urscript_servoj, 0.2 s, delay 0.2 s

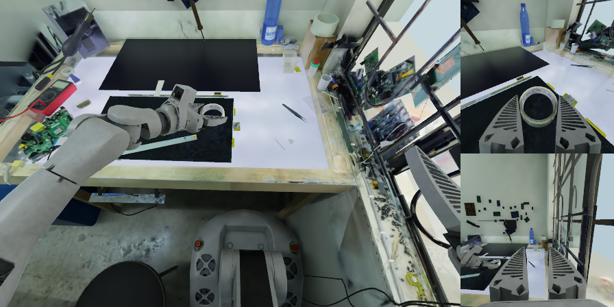R joints -147 -2 10 -168 10 -5 5, 374 -227 312, 99 9 -7, 9 -100 0, 59. L joints 44 44 33 -88 -41 35 -17, 697 160 33, 66 -47 -59, -57 -82 1, 99. Camera 233 75 551, 49 2 -87, 4 -100 -1
servoj([-2.5650, -0.0327, 0.1798, -2.9353, 0.1748, -0.0919, 0.0902]) # right
rq_move(130) # right
servoj([0.7692, 0.7735, 0.5799, -1.5338, -0.7138, 0.6027, -0.2892]) # left
rq_move(45) # left

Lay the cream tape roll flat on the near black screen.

rq_move(127) # right
servoj([0.7780, 0.7676, 0.5884, -1.5203, -0.6991, 0.5795, -0.2869]) # left
rq_move(1) # left
